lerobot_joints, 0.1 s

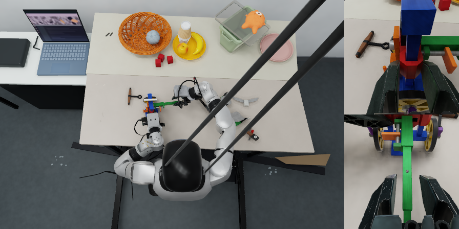R joints -88 -29 80 54 57 -3 71, 339 26 93, -12 75 -65, 99 17 1, 27. L joints -18 40 -32 -47 -60 35 80, 287 132 83, 92 19 -34, 18 -98 -6, 22. Camera -37 39 1046, 31 0 -95, 1 -100 1
{"right_j1.pos": -87.9, "right_j2.pos": -29.3, "right_j3.pos": 80.1, "right_j4.pos": 53.9, "right_j5.pos": 57.2, "right_j6.pos": -3.5, "right_j7.pos": 71.1, "right_grip.pos": 33, "left_j1.pos": -17.8, "left_j2.pos": 39.6, "left_j3.pos": -32.4, "left_j4.pos": -46.6, "left_j5.pos": -60.0, "left_j6.pos": 34.8, "left_j7.pos": 79.8, "left_grip.pos": 27}

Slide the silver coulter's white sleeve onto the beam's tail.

{"right_j1.pos": -88.9, "right_j2.pos": -31.6, "right_j3.pos": 79.6, "right_j4.pos": 54.0, "right_j5.pos": 57.8, "right_j6.pos": -3.3, "right_j7.pos": 74.2, "right_grip.pos": 33, "left_j1.pos": -17.8, "left_j2.pos": 39.6, "left_j3.pos": -32.4, "left_j4.pos": -46.6, "left_j5.pos": -60.0, "left_j6.pos": 34.8, "left_j7.pos": 79.8, "left_grip.pos": 0}
